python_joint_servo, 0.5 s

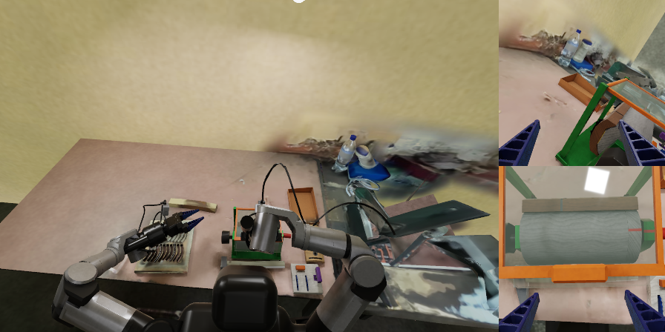R joints 34 -155 -96 -109 -118 88 -11, 331 -78 250, 43 1 -90, 1 -100 0, 79. L joints 78 125 57 -102 55 -53 26, 462 185 200, 54 -84 6, -77 -46 45, 76. Camera -91 -22 1077, 70 -1 -71, 2 -100 3
right.servo_j([0.588, -2.710, -1.667, -1.908, -2.059, 1.530, -0.190])
right.gripper.move(0.079)
left.servo_j([1.361, 2.176, 0.995, -1.781, 0.951, -0.928, 0.446])
left.gripper.move(0.076)

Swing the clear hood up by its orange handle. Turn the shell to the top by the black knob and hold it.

left.servo_j([1.415, 2.387, 0.964, -1.586, 0.854, -1.125, 0.281])
left.gripper.move(0.070)
